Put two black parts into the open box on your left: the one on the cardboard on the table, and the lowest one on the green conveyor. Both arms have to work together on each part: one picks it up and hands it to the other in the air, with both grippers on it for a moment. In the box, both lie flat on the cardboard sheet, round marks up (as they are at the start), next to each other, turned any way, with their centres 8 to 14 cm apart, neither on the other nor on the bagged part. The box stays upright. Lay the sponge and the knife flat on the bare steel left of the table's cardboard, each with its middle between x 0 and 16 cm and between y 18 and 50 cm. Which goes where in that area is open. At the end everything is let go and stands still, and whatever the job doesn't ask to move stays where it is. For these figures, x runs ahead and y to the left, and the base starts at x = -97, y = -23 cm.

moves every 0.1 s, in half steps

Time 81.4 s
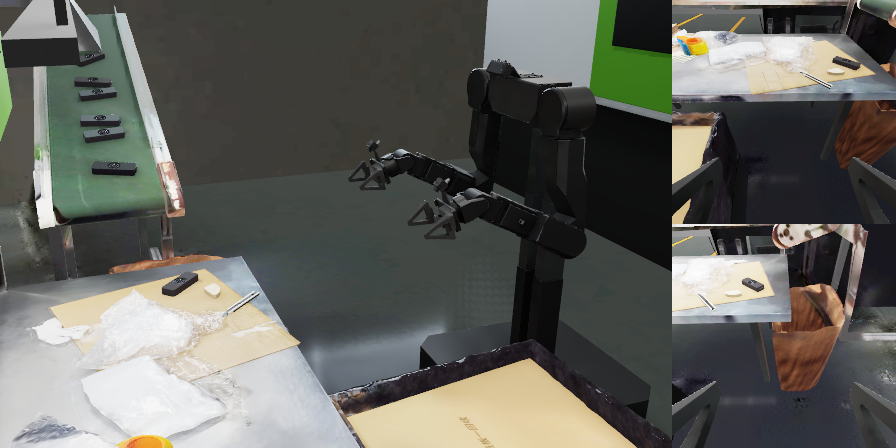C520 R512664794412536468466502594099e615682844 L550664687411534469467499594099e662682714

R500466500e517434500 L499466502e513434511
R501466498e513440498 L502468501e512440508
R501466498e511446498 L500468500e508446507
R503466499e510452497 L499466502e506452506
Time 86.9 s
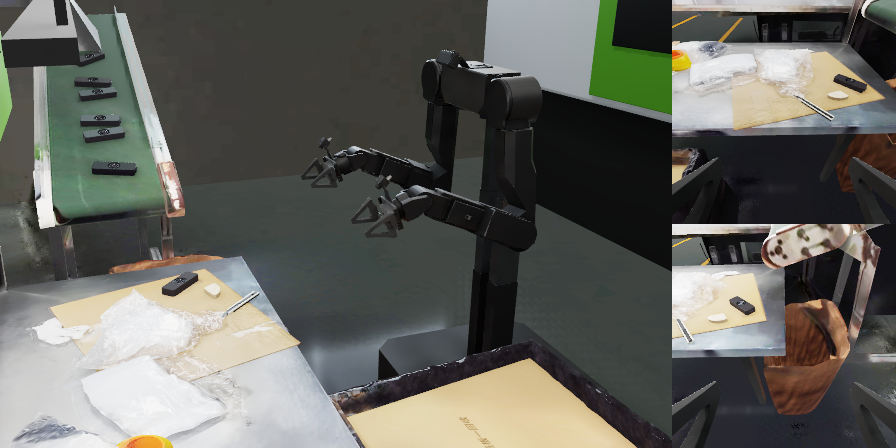C520 R474660787413536468466502594099e579674837 L512660681411534469467499594099e626674709

B520496500
B520496500
B520496500
B520496500
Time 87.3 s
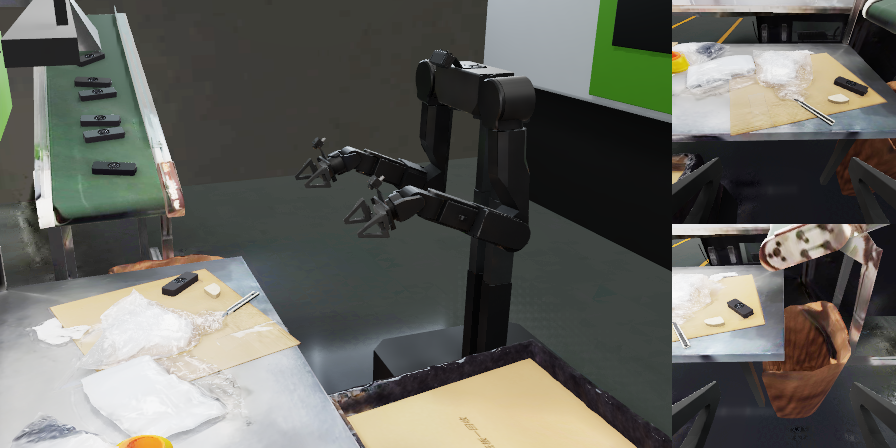C520 R469660786413536468466502594099e573674836 L507660680411534469467499594099e620674708

B520496500
B520496500
B521496500
B521496500
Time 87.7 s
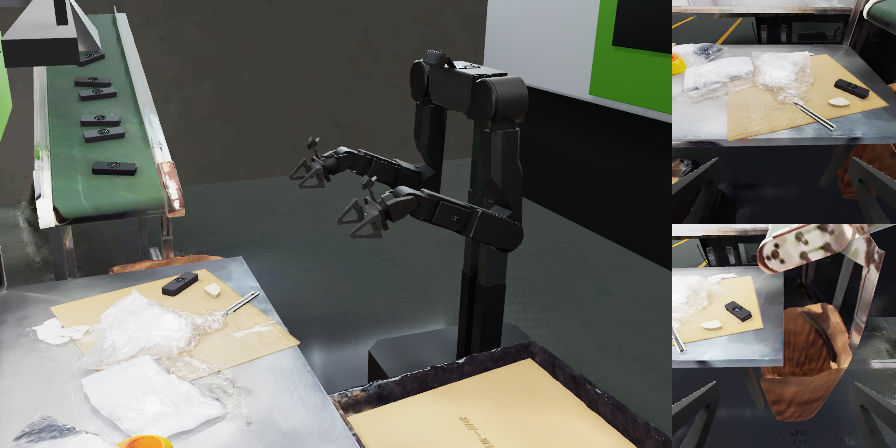C520 R464660786413536468466502594099e569674836 L502660679411534469467499594099e615674707

B521496500
B520496500
B520496500
B520496500
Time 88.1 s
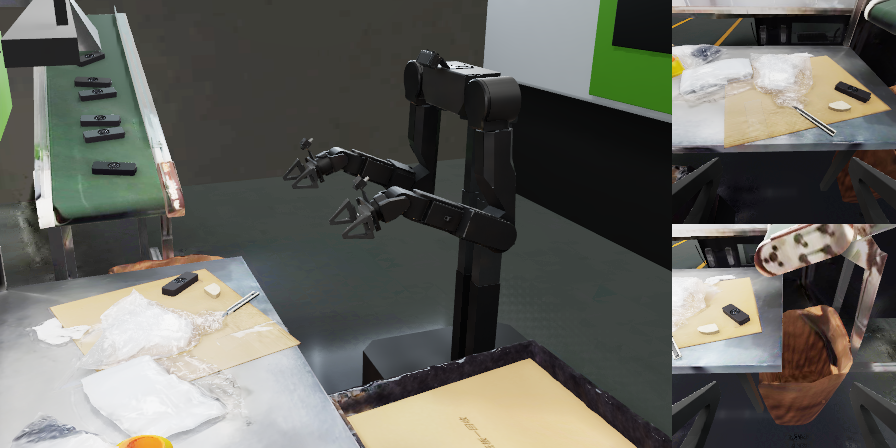C520 R459660785413536468466502594099e564674835 L497660679411534469467499594099e610674707

B520496500
B520496500
B520496500
B520496500
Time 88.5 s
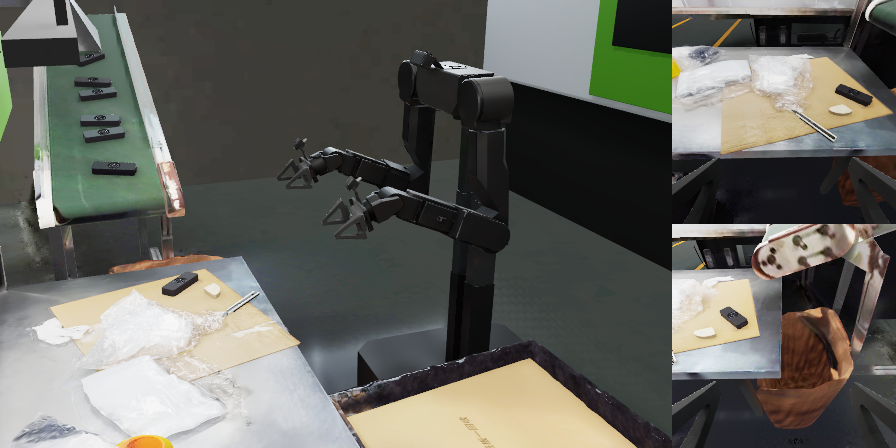C520 R454660784413536468466502594099e559674834 L492660678411534469467499594099e606674706

B520496500
B520496500
B520496500
B520496500
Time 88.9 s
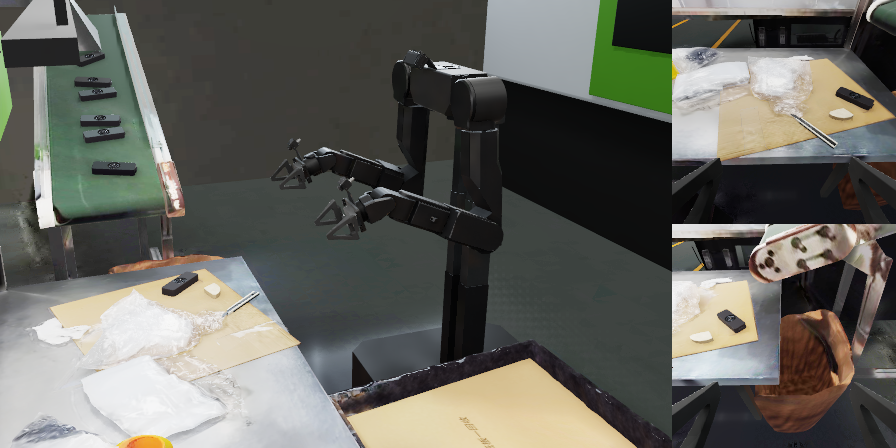C520 R450660783413536468466502594099e554674833 L488660677411534469467499594099e601674705

B520496500
B521496500
B521496500
B521496500
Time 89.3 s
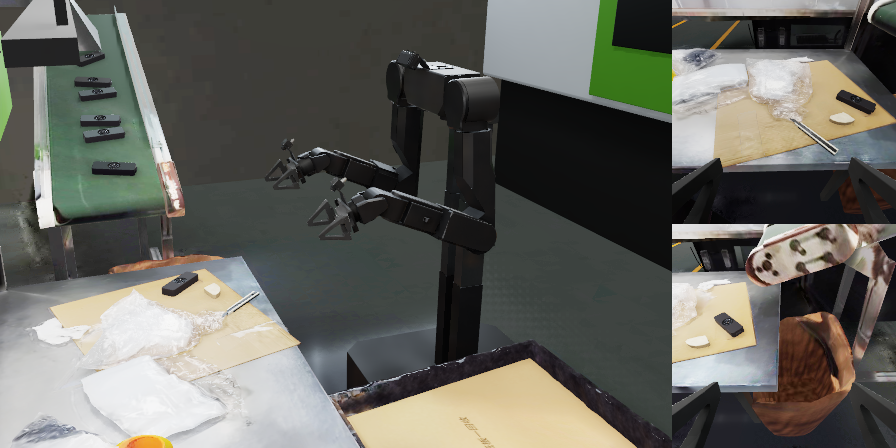C520 R445660783413536468466502594099e550674833 L484660676411534469467499594099e597674704

B520496500
B520496500
B520495500
B520495500
